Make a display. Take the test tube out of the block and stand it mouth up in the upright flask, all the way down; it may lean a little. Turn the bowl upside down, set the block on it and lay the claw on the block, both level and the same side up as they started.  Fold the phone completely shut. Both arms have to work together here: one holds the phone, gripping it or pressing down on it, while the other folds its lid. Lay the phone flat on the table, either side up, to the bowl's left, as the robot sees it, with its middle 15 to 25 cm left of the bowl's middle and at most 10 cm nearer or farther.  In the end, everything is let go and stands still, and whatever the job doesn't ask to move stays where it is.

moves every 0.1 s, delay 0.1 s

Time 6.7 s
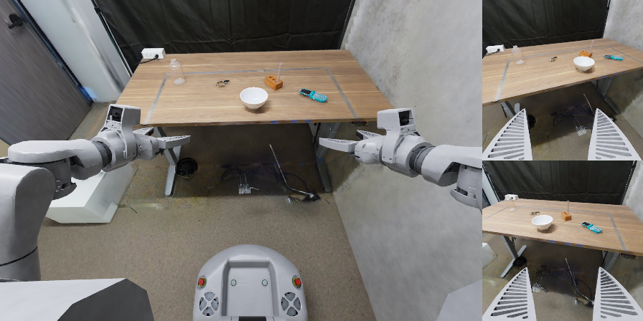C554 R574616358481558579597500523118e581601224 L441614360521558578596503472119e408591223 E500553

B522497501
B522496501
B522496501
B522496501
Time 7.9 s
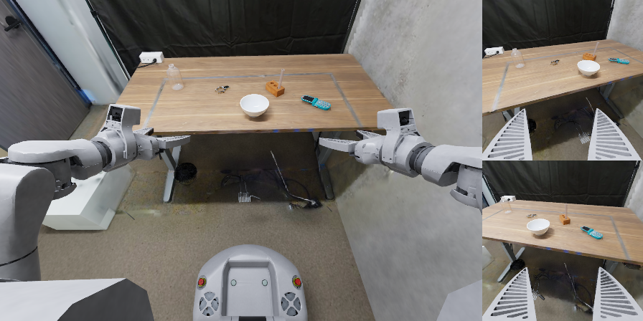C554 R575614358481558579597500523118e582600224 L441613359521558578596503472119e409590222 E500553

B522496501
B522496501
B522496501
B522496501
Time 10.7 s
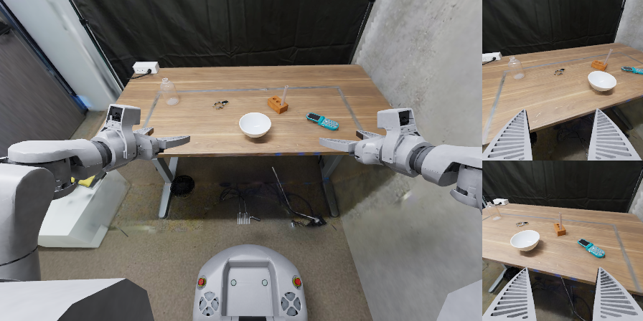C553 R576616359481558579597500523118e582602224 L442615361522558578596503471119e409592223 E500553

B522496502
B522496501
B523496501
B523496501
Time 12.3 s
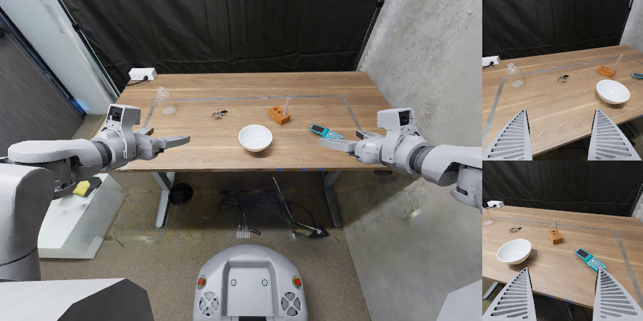C553 R575616358482558579598500522118e580601223 L441614361522558578596503471119e407591224 E500553

B523496501
B523497502
B522497502
B517497501
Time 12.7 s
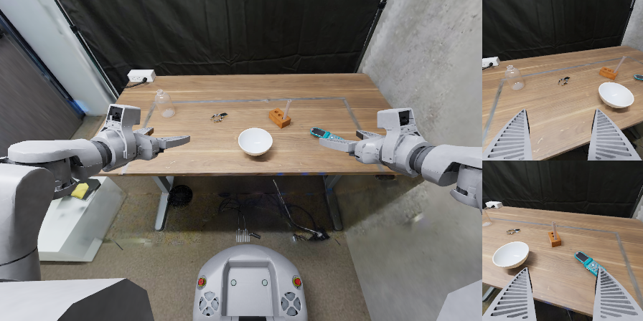C553 R578613361481558579597500524118e586599226 L444612362521558578596503472119e413589224 E500553

B512497501
B508498500
B505498500
hold
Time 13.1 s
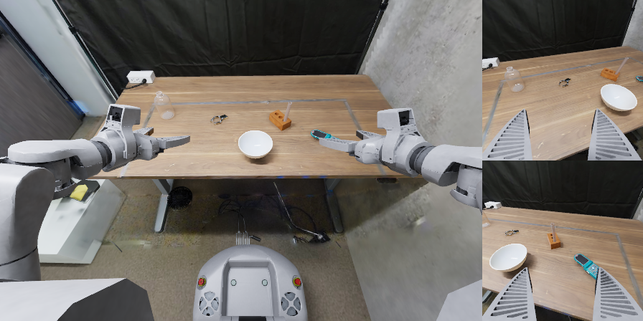C554 R575615362481558579597500523118e581600228 L441613364522558578596503472119e408590227 E500553

hold
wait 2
L507500503500502500500
L514500507501503500500
L531501517502507500489
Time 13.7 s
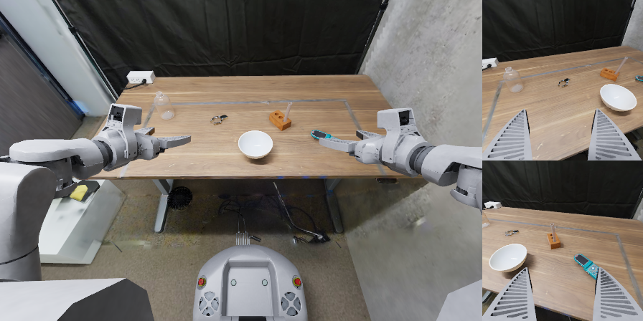C554 R575615362481558579597500523118e581600228 L443613365523558578595503470119e408590229 E500553

L542501524504509500489
L551499531505510501483
L558500535505511501488e493498542
L559498538506511501482e495497548
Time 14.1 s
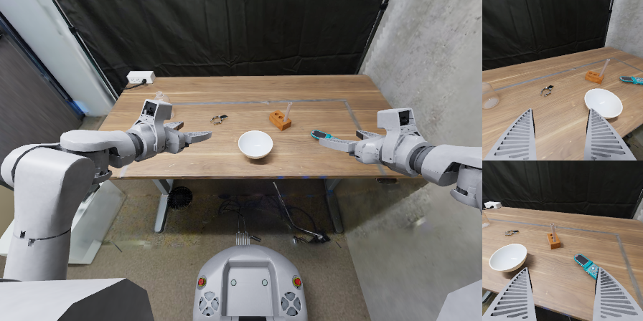C554 R575615362481558579597500523118e581600228 L463616374534555576590504457097e408591239 E500553

L559499537506510501488
L560499538505509501483
L560498538505508501488
L560497539505507500482
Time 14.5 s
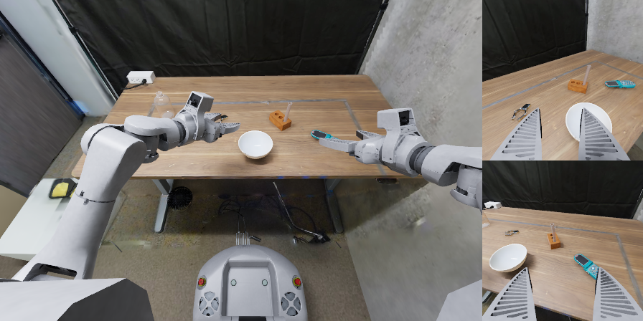C554 R575615362481558579597500523118e581600228 L490618387545552573582507444071e410591258 E500553

L561497538505507500488
L562497538505507500490
L563498538504506500495
L560499536504506500500
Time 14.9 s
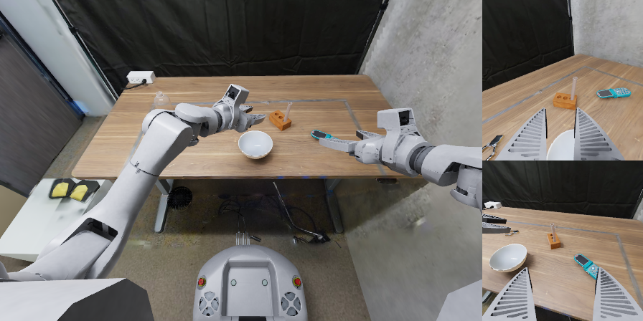C554 R575615362481558579597500523118e581600228 L516621400552549570576511436051e420590277 E500553

L557498533504506500500
L543499524503504500500
L532499516502503499500
L518500508
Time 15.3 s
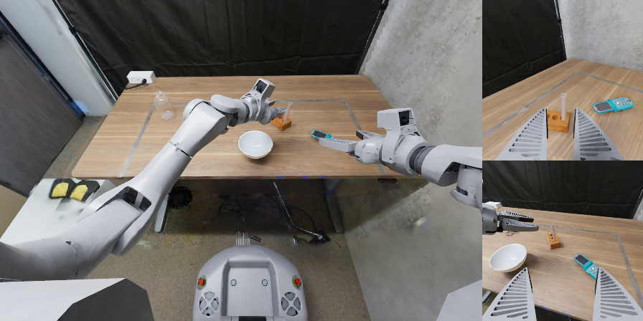C554 R575615362481558579597500523118e581600228 L536623411557546568571513431050e431587291 E500553

L508499503
L503499501
L502499500
L502498500
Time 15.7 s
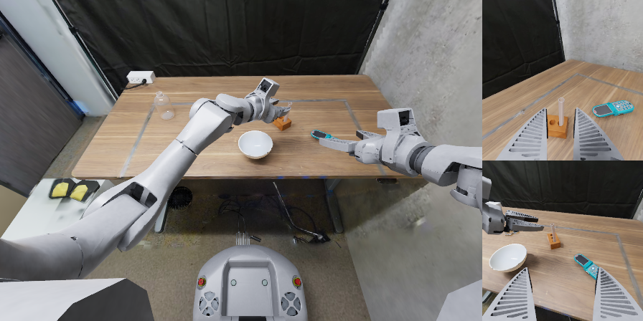C554 R575615362481558579597500523118e581600228 L539623412558546568571513431050e433586293 E500553

L502499500
L502499500
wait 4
L503501504
L506503507
L511506514
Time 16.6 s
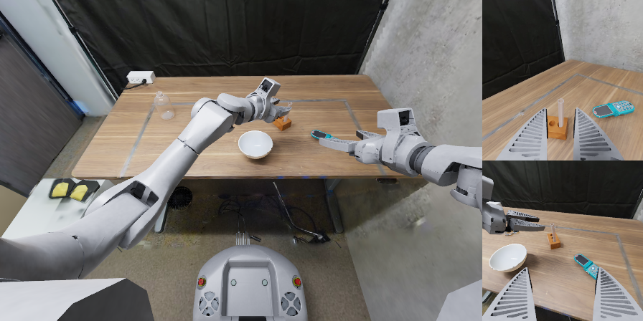C554 R575615362481558579597500523118e581600228 L540623413558546568571513430050e434585294 E500553

L516509520
L518510522
L519511521
L515509515
